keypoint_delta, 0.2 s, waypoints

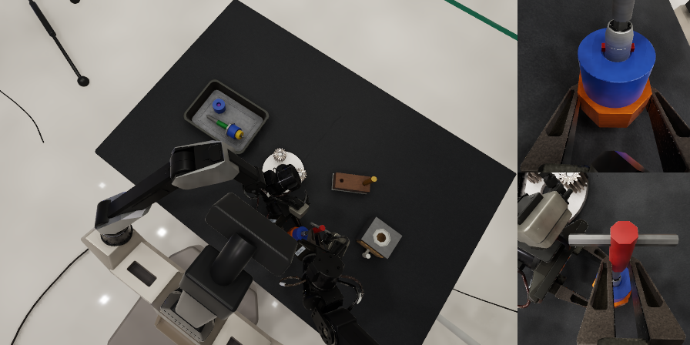R 150 725 -5, 15 68 72, 87 26 -43, 15. L 110 820 -8, 50 38 -78, -68 -38 -62, 50. Camera 855, 0 98 22, 100 0 0

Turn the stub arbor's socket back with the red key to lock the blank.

R478493517547516476518506482 L495496495537521531479489483
